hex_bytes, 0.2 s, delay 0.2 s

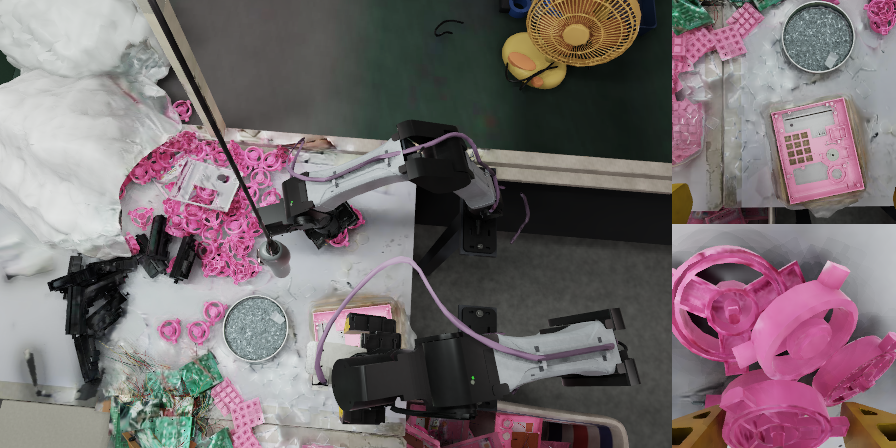R 5 1052 288, 27 96 7, 79 -26 55, 52. L 21 777 -1, -46 89 5, 8 -2 100, 94. Camera 1088, 0 96 27, 100 0 0

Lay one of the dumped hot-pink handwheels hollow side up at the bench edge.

80786A7378427EC826913800800800800800800000
